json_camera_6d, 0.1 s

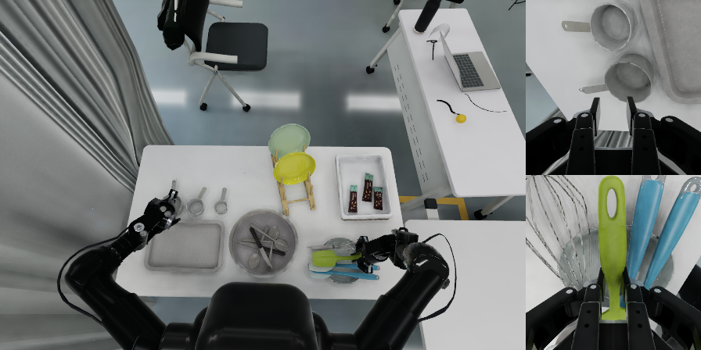R 353 318 1175, -25 40 88, 0 91 -41, 22. L -347 112 1162, -12 -5 99, -40 92 0, 30. Camera 1268, -1 -41 -91
{"right": {"position": [0.353, 0.318, 1.175], "rotation": [0.967, 0.104, 0.232, 0.001, 0.912, -0.411], "gripper": 0.022}, "left": {"position": [-0.347, 0.112, 1.162], "rotation": [0.910, 0.395, 0.127, -0.398, 0.917, -0.003], "gripper": 0.030}}

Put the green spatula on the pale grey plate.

{"right": {"position": [0.353, 0.322, 1.179], "rotation": [0.968, 0.098, 0.229, 0.007, 0.909, -0.417], "gripper": 0.037}, "left": {"position": [-0.347, 0.112, 1.162], "rotation": [0.910, 0.394, 0.128, -0.397, 0.918, -0.004], "gripper": 0.030}}
